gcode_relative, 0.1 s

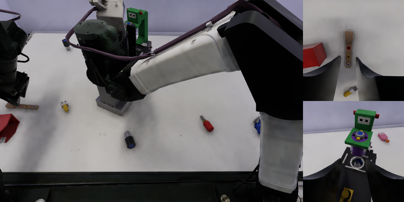R 382 38 195, 99 -15 -2, -15 -99 0, 54. L 296 383 49, 6 53 -85, 100 -4 4, 33. Camera -85 -25 483, 64 -4 -76, -3 -100 3

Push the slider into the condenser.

T1 G91 G1 X0.0 Y0.0 Z0.0 A0.0 B0.0 C0.0 S54.1
T2 G91 G1 X0.0 Y1.8 Z-2.4 A0.0 B0.0 C0.0 S33.6
